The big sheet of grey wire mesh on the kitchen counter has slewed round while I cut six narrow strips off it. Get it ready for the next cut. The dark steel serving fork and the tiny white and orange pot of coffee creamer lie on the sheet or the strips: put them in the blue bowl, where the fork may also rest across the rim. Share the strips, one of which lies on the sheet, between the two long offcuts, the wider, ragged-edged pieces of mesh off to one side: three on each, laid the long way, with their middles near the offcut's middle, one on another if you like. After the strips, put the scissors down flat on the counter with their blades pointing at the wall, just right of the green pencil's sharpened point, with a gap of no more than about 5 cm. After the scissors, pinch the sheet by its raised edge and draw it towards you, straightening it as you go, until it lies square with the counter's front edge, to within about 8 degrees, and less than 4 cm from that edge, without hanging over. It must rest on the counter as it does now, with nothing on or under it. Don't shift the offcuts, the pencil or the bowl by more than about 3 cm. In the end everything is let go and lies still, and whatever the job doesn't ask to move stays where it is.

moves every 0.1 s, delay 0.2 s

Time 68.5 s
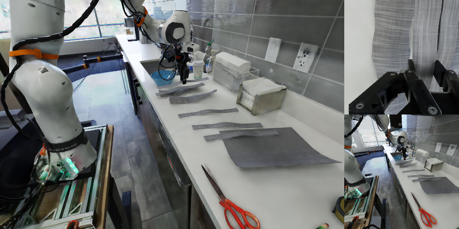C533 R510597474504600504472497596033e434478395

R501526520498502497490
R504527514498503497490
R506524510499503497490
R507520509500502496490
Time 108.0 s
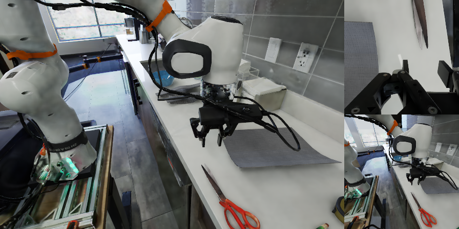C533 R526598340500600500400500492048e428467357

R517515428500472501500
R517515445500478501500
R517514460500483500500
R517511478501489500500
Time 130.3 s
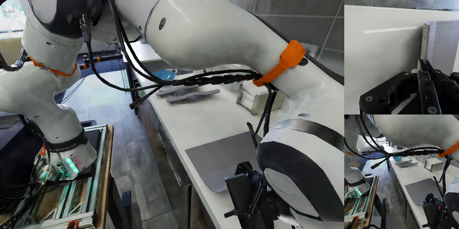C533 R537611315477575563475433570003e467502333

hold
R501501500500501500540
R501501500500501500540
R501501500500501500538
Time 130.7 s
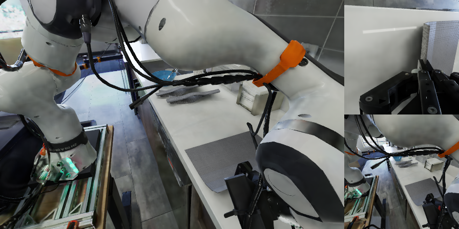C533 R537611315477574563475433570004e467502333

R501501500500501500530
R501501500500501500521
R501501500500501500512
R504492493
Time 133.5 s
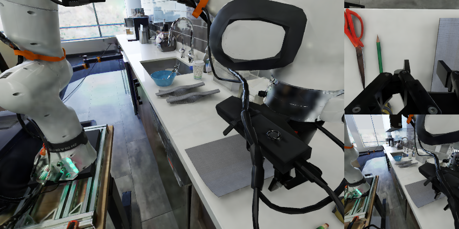C533 R544582299500600500468500595044e444474352

R502501499
R502501499
R502501499
R502501499
R502501499
R502501499
R502501499
R502501499
R502501499
R502501499
R502501499
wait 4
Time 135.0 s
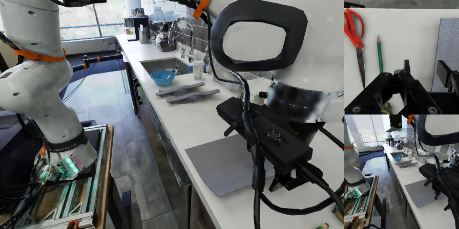C533 R544582299500600500468500595044e444475352

done
